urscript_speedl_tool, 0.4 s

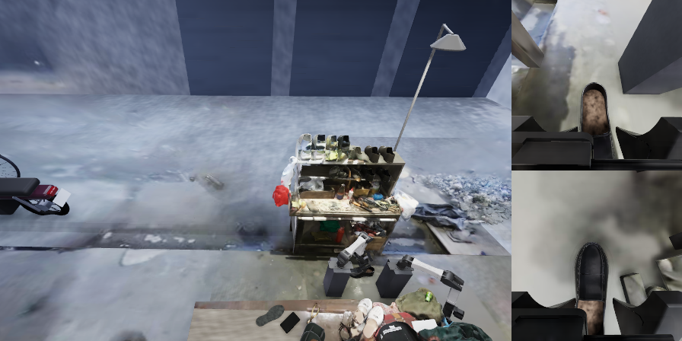R 1485 2179 860, -19 87 -45, -94 -4 33, 73. L 1051 2181 1355, 68 73 -12, -5 -11 -99, 74. Camera 1946, 0 59 81, 100 0 0

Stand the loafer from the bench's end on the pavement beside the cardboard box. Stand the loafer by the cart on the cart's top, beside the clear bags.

speedl(in_tool([-0.014, -0.003, 0.028, 0.00, 0.00, 0.00]), a=5) # right
rq_move(5) # right
speedl(in_tool([-0.019, -0.002, 0.023, 0.00, 0.00, 0.00]), a=5) # left
rq_move(0) # left
